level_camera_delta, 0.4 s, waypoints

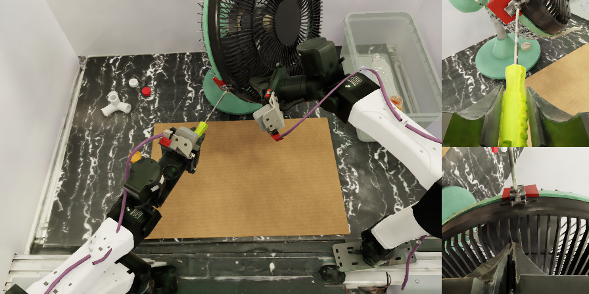R 45 642 542, -85 45 27, -41 -89 20, 0. L -92 692 436, 49 -4 87, 86 19 -47, 23. Camera 942, -4 86 50, 100 5 0

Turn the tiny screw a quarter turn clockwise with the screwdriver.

R501499500500500500500 L494496502516495529477
